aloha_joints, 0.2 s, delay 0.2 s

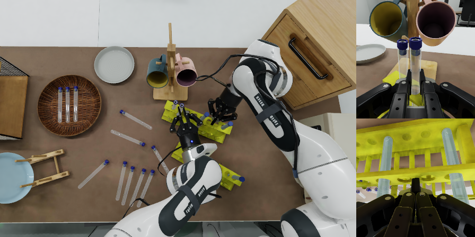R joints 7 47 6 -61 24 75 46, 578 -127 104, -58 37 -73, -54 -84 0, 0. L joints -40 27 -9 -111 107 118 -138, 627 3 121, 95 22 -23, 22 -97 -1, 15. Camera 464 36 897, 16 -3 -99, -1 -100 2
[-0.706, 0.472, -0.165, -1.942, 1.862, 2.062, -2.404, 0.17, 0.115, 0.812, 0.103, -1.063, 0.425, 1.314, 0.803, 0.00]

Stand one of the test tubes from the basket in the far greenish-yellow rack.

[-0.705, 0.489, -0.164, -1.945, 1.866, 2.064, -2.421, 0.00, 0.118, 0.807, 0.096, -1.100, 0.423, 1.353, 0.803, 0.00]
